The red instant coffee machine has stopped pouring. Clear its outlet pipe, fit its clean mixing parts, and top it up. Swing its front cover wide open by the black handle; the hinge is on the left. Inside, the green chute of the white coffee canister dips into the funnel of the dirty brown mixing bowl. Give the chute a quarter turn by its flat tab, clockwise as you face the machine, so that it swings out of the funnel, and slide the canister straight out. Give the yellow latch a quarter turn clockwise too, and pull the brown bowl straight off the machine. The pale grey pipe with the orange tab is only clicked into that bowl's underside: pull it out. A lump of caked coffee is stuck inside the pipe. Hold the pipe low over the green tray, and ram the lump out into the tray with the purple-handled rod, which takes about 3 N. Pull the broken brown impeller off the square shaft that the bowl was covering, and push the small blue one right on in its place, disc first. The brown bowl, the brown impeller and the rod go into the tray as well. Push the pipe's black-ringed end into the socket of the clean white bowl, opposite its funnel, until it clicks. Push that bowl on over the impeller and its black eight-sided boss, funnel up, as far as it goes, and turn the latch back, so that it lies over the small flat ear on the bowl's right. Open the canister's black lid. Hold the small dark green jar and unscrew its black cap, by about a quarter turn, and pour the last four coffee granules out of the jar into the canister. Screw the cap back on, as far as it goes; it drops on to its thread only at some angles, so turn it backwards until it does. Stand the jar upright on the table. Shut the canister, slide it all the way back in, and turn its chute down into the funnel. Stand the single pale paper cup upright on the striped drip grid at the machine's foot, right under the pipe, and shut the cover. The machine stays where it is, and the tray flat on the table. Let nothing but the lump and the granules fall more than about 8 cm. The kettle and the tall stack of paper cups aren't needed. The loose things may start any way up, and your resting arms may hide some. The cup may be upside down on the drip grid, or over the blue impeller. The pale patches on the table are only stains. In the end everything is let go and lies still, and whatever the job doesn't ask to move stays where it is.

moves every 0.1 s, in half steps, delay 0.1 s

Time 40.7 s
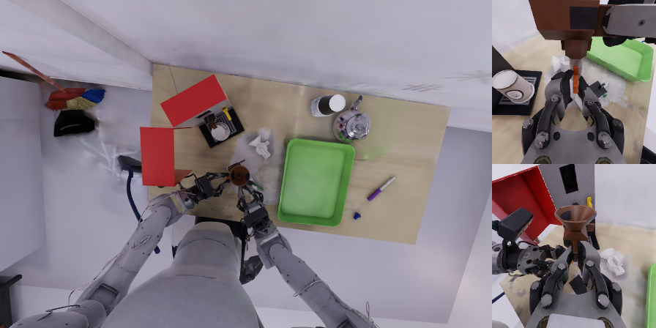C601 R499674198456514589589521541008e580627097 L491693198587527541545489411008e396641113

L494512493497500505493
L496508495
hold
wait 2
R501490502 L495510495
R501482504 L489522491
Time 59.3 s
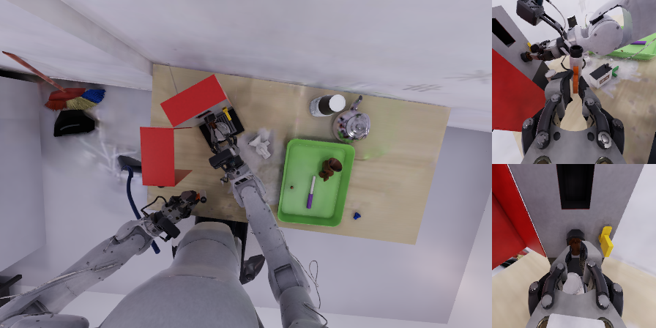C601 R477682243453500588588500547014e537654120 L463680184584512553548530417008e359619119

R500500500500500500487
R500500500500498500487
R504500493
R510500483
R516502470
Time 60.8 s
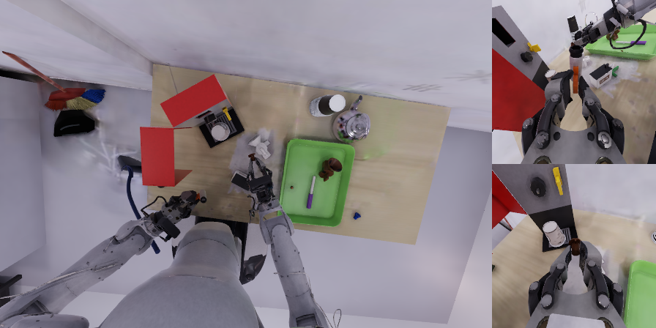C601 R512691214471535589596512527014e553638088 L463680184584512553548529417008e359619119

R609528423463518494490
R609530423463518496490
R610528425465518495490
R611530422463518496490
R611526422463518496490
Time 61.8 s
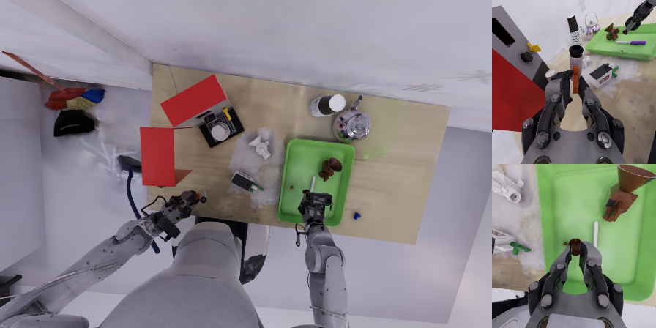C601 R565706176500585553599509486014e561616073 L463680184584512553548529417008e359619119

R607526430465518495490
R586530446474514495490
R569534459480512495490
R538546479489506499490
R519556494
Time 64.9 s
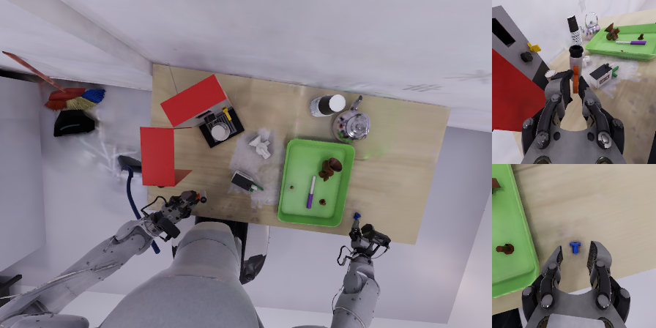C601 R626715144530568567591500459046e557619073 L463680184584512553548529417008e359619119

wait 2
R503516510
R507532519
R508536521
R507532519
R506530513
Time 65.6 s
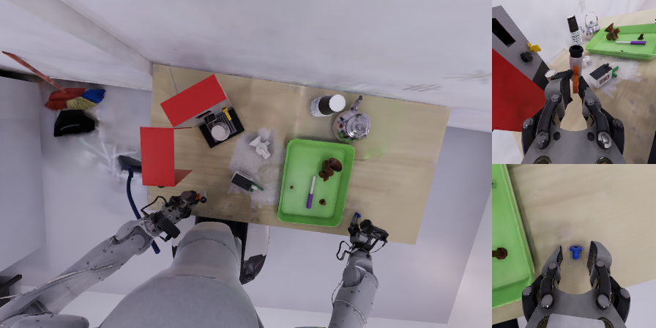C601 R627721147530568567591500459046e559622076 L463680184584512553548529417008e359619119

R505528509
R504516505500500500460
R501504502500500500460
R501498502500500500468
R500500500500500500475
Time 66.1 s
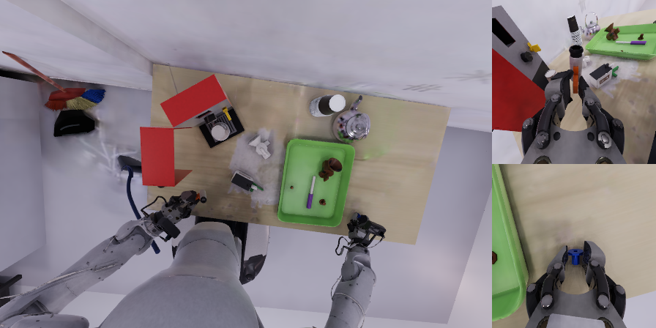C601 R627725148530568567591500459026e561625079 L463680184584512553548529417008e359619119

R500500500500500500475
R502500499500500500475
R503490497487496504490
R503480495474492505490
R507478496462488507490
R509484495454488507490
R510488499452486507490
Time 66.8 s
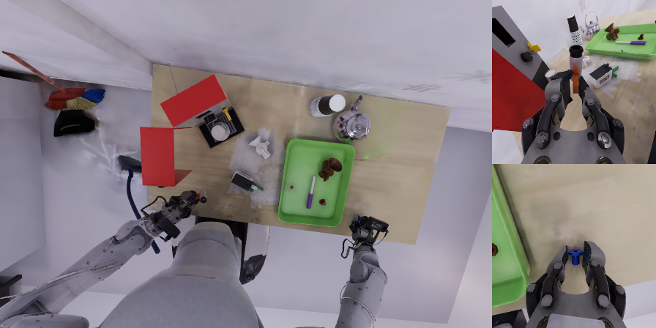C601 R628724146522583551593497465026e566621078 L463680184584512553548529417008e359619119

R509492502453484509490
R511496501452484507490
R511498503452484507490
R510498505455484509490
R511496503453486509490
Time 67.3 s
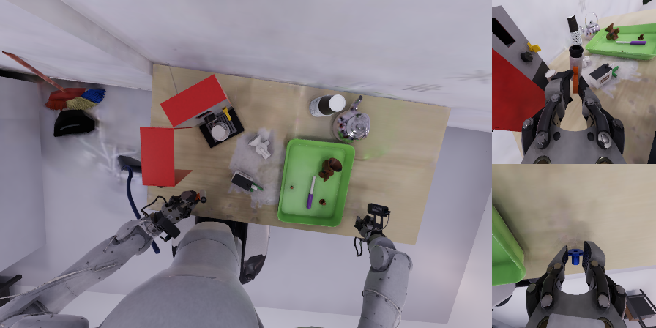C601 R629724144510599512598492479026e581616087 L463680184584512553548529417008e359619119

R511498503452486507490
R514498506452486507490e547514591
R514498504452486507490e536520598
R513496509455486509490
R513500509459488508490
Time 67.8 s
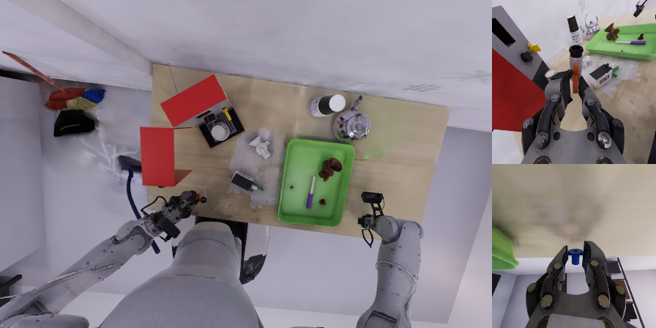C601 R630724141503595468600495495026e592619108 L463680184584512553548529417008e359619119

R512506511464490506490
R503514512474494505490
R497518511481496506490e493522569
R494512508490498503519e499506540
R500502506498500501519
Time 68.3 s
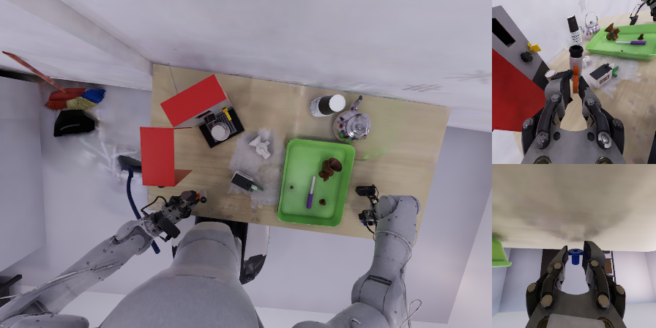C601 R632726141502583444600500503026e592626127 L463680184584512553548529417008e359619119

R501500502500502500517
hold
hold
hold
hold
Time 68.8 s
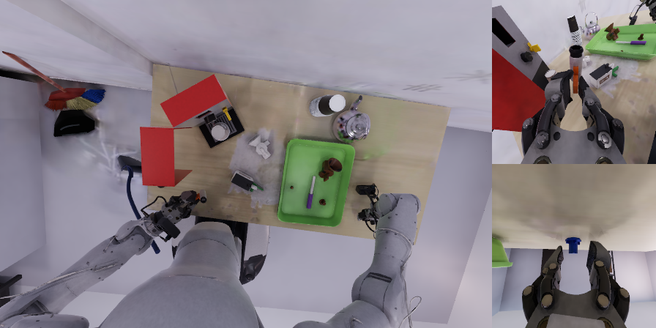C601 R633726141502583444600500502044e592626127 L463680184584512553548529417008e359619119

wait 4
R499500502512508499490
R499500502524516495490
R505496496533524493493
R504494493537528491500
R507492490535528490500e522432433
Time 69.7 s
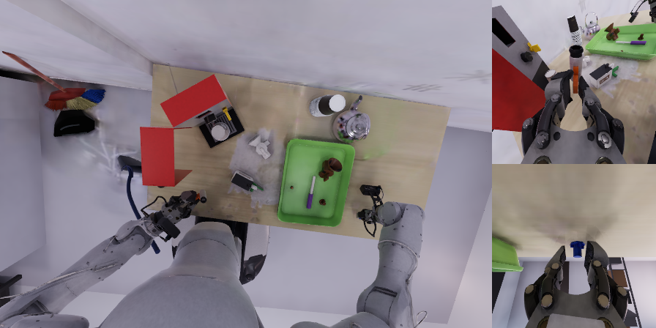C601 R631727144497594466599498485034e594620118 L463680184584512553548529417008e359619119

R505494488535528490500e516436439
R506494486533526491500
R502496485531524493500
R499498488526520495500
R497500488518516497500
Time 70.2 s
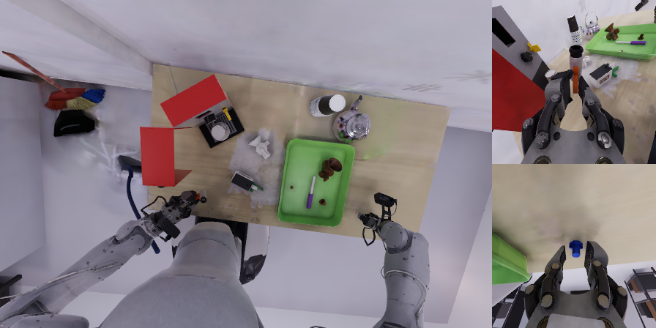C601 R632726144499600494593499464034e596610105 L463680184584512553548529417008e359619119

R496500495510508497466
R497500497502504499466
R498500501500500500479
R500500500500500500487
R502500499500500500487
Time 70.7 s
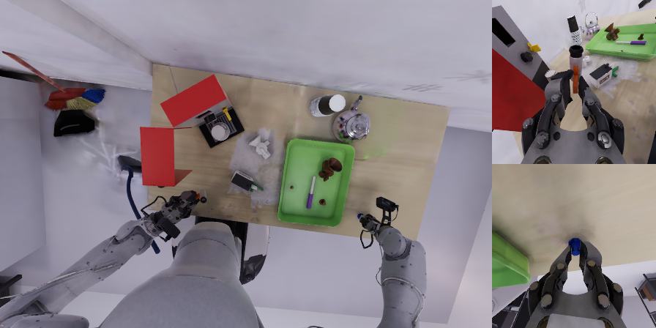C601 R631726143500600500591500459014e594609099 L463680184584512553548529417008e359619119

R502500499500500500487
R501472502
R500446500
R488434510506498498490
R475436515508496500490
R436454531519492501490
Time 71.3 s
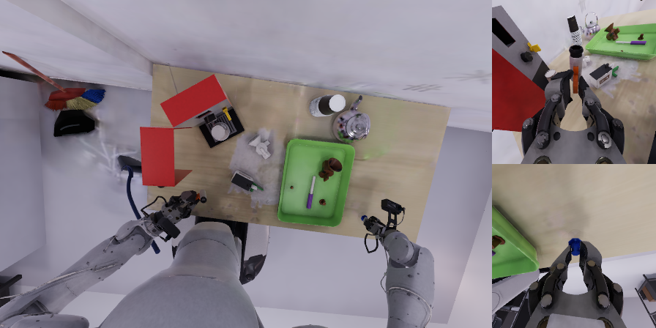C601 R629715146499600503591502460014e591605093 L463680184584512553548529417008e359619119

R412468548529488500490e451504437
R387476557534486503490
R383474565537486504490
R380474568537484504490
R379476566536484502490
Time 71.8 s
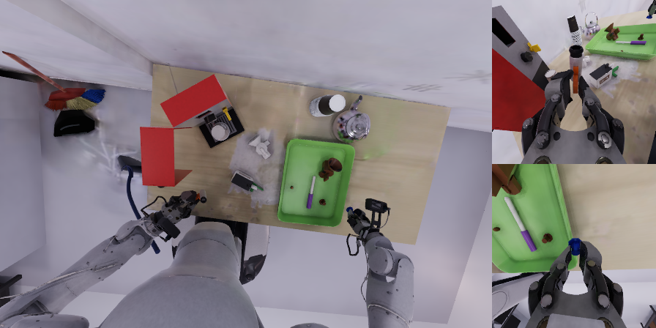C601 R607708159497596529595511472014e582605081 L463680184584512553548529417008e359619119

R377476564537484504490e444522464
R376476562537484504490e446526470
R380474568537486504490
R378472568537486504490
R379472570536486502490
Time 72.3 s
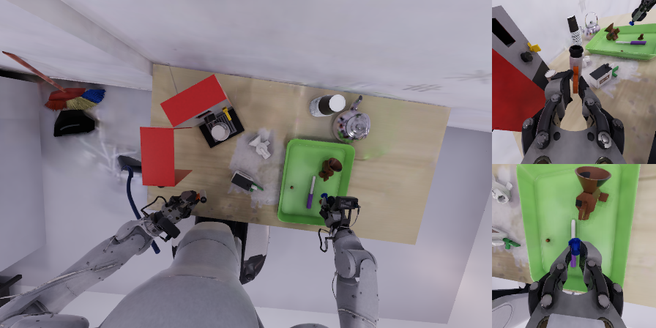C601 R577702176490582557598519491014e571609075 L463680184584512553548529417008e359619119

R378474568534486503490
R377472571535484505490
R379472570537484504490e463552510
R379472572536484502490e459558516
R381474572535486505490
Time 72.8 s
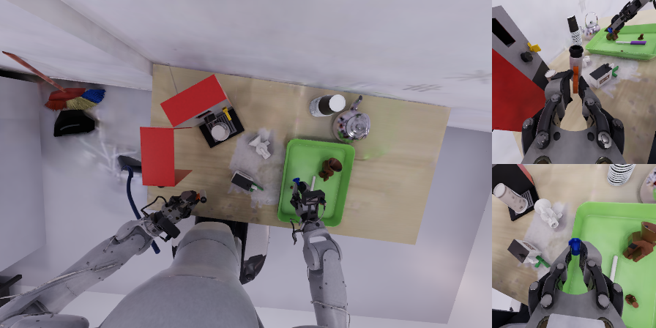C601 R548696193479560577597519511014e564619076 L463680184584512553548529417008e359619119

R381474572537486504490
R383474571536486502490
R381474572534486503490
R384474573534486503490
R381474572536486502490
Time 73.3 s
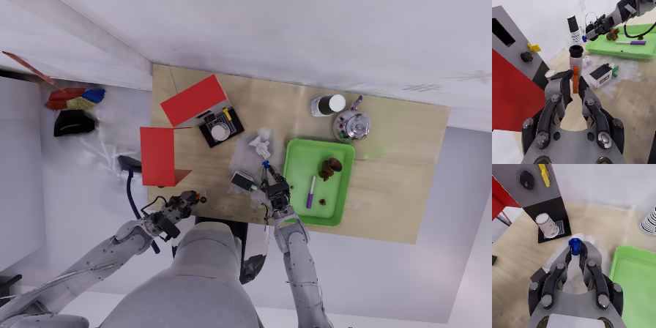C601 R518690210467534588594514530014e555634085 L463680184584512553548529417008e359619119

R383474571536486502490
R383474571534486501490
R387474572534486501490
R403478567528488502490
R420484562521492500490
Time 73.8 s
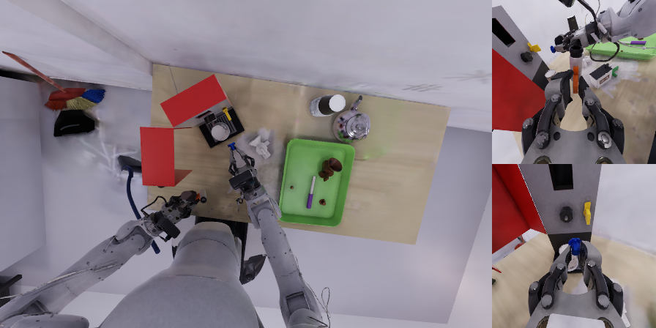C601 R487684228455505589589503545014e544649103 L463680184584512553548529417008e359619119

R451490554513496501490
R469494544
R489496526
R495496510
hold
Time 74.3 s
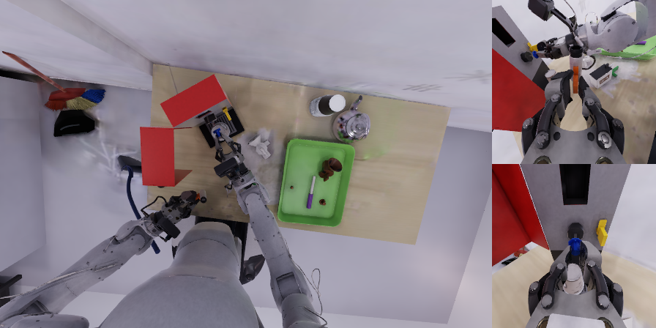C601 R480682237453500588588501547014e539653114 L463680184584512553548529417008e359619119

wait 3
R497500505
R493500512498502499490
R492498515
R492496515
R494498514
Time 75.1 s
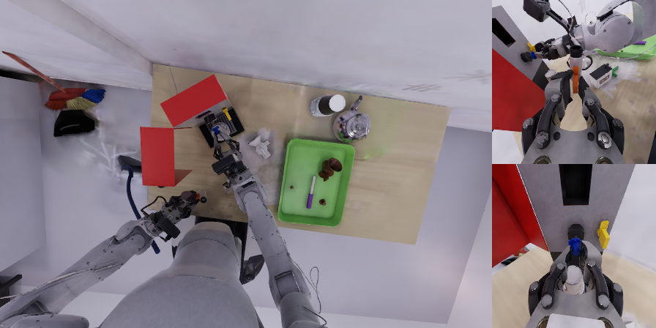C601 R479682239454501589589501546014e538653115 L463680184584512553548529417008e359619119

R494500514
R496500509
hold
hold
hold
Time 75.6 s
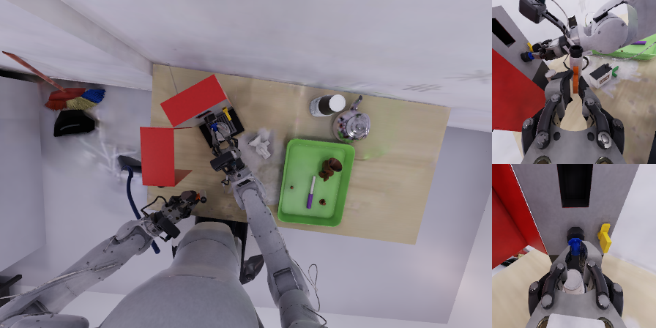C601 R478682241454501589589501546014e537654117 L463680184584512553548529417008e359619119

hold
R497500505
R495500510
R493498512
R494498514
R496500509
R499500502
